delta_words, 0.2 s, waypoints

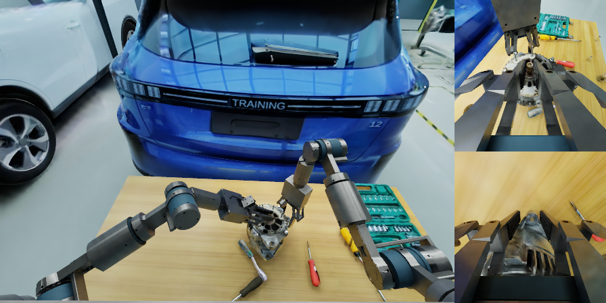R 235 768 437, -1 100 -3, 61 -2 -79, 39. L 145 658 391, 74 64 21, 27 0 -96, 14. Base. Camera 818, 0 68 73, 100 -1 0

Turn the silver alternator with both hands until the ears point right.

R left 6 away 7 ccw 6 close 5 L near 1 ccw 2 close 8 B500500500
